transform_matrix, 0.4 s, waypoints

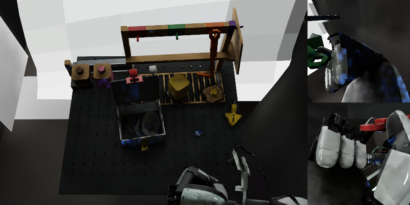R 280 -92 142, 17 12 -98, 7 -99 -11, 17, tips 52 100 73, 53 57 77, 28 80 14, 41 79 -2, 54 79 -14. L 176 -86 -75, 99 -10 3, -10 -99 0, 18, tips 39 -95 72, 39 -51 74, 23 -73 15, 37 -72 0, 53 -72 -12. Camera 147 -12 851, 43 0 -90, -4 -100 -2
right matrix: 0.983 0.068 0.168 0.280 0.048 -0.992 0.121 -0.092 0.175 -0.111 -0.978 0.142; gripper: 0.017; thumb: 0.052 0.100 0.073; index: 0.053 0.057 0.077; middle: 0.028 0.080 0.014; ring: 0.041 0.079 -0.002; little: 0.054 0.079 -0.014
left matrix: -0.027 -0.105 0.994 0.176 0.008 -0.995 -0.104 -0.086 1.000 0.005 0.028 -0.075; gripper: 0.018; thumb: 0.039 -0.095 0.072; index: 0.039 -0.051 0.074; middle: 0.023 -0.073 0.015; ring: 0.037 -0.072 0.000; little: 0.053 -0.072 -0.012

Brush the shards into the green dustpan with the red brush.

right matrix: 0.980 -0.003 0.198 0.339 -0.023 -0.995 0.099 -0.114 0.197 -0.101 -0.975 0.152; gripper: 0.000
left matrix: -0.038 -0.108 0.993 0.175 0.011 -0.994 -0.107 -0.086 0.999 0.007 0.039 -0.075; gripper: 0.000; index: 0.039 -0.050 0.075
